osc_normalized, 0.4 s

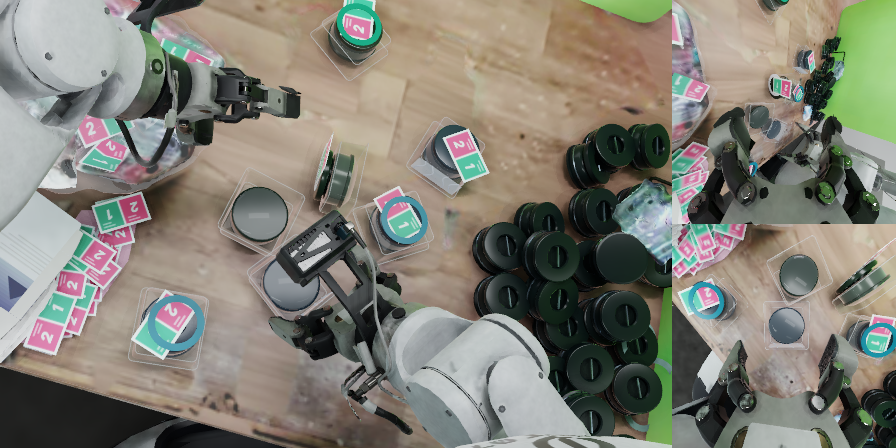R 289 -8 78, 47 34 -81, 58 -81 0, 105. L 454 62 159, 10 -77 -63, -15 -64 75, 93. Camera 148 201 861, 25 -28 -92, -8 -96 27

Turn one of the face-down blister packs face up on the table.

[0.056, 0.038, -0.156, 0.004, 0.008, -0.002, -0.74, 0.000, 0.000, 0.000, 0.000, 0.000, 0.000, -0.56]
